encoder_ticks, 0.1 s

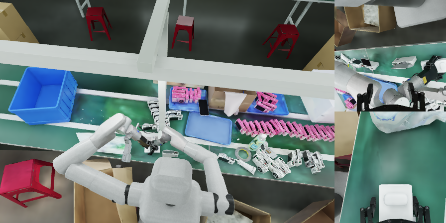R joints 60 -3 -82 -60 18 40 48, 386 182 17, -6 46 -88, 99 13 0, 69. L joints -134 69 116 -117 -24 -57 -66, 279 136 322, -8 -52 -85, 24 82 -53, 69. Camera -126 20 1350, 55 4 -84, 9 -100 2
2730,2010,1110,1362,2252,2509,2592,69,522,2839,3373,713,1772,1398,1294,69

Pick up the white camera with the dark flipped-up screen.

2746,2033,1120,1321,2257,2534,2604,70,522,2839,3373,713,1772,1398,1294,70
